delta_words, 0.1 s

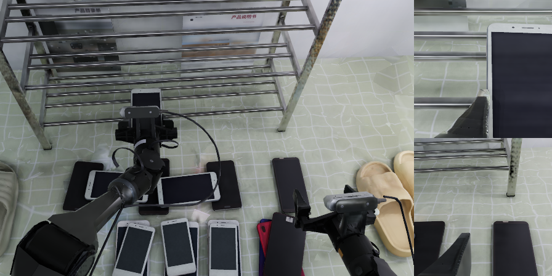R 279 710 325, -11 38 92, 99 0 12, 100. L -103 802 561, -10 42 90, 99 3 10, 79. Camera 903, 5 84 54, 100 -6 0

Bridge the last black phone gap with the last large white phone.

R open 1 L right 10 near 22 cw 11 tipright 1 close 18
